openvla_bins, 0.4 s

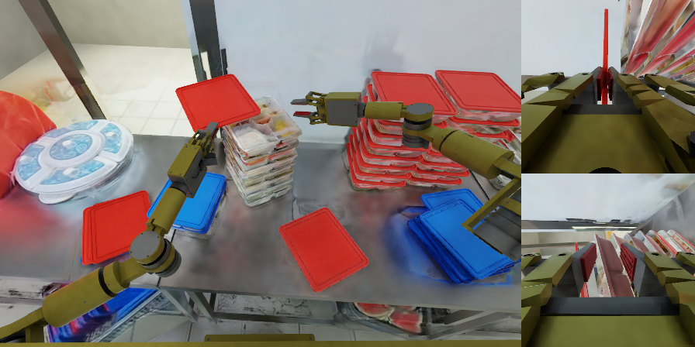R 121 -218 823, -81 -18 56, 27 74 62, 34. L -132 -124 686, 26 -77 58, 1 60 80, 7. Base. Head 0 49. Camera 810, 0 -65 -76

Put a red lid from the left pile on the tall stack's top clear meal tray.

128 128 128 128 128 128 110 205 154 111 120 127 130 0 128 128 128 128 128
